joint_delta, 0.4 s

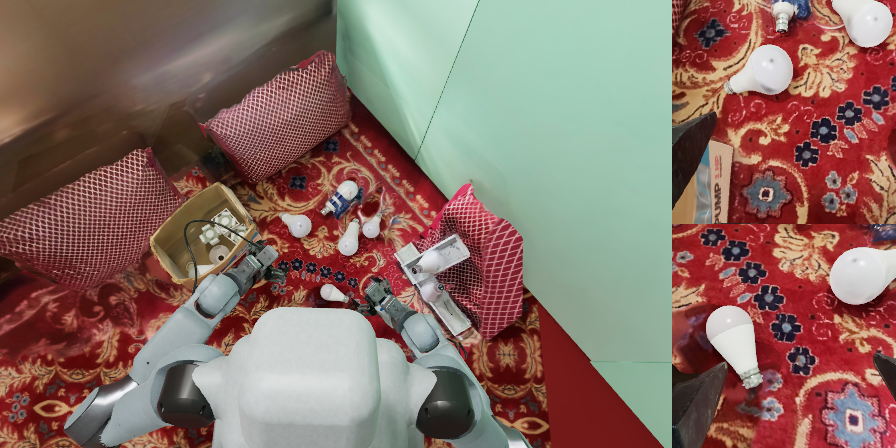R joints -97 55 13 113 1 -22 -19, 267 -111 142, 48 48 -73, 74 -67 5, 88. L joints 87 -45 -15 -126 -16 43 10, 347 145 244, 54 -37 -76, -67 -73 -13, 101. Camera 53 -20 1524, 29 0 -96, 4 -100 1

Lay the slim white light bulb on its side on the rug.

R689481348409421471344495 L141638827591346502469500
